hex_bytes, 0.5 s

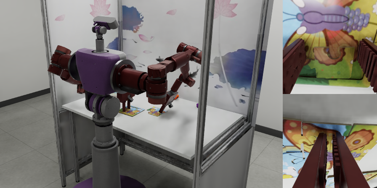R 139 827 1919, -45 89 8, -44 -15 -89, 4. L -107 823 1954, -1 100 1, -53 0 -85, 49. Camera 845, 0 34 94, 100 0 0

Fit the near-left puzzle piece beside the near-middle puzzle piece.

800800800800800800F6380780982C8008008007BA
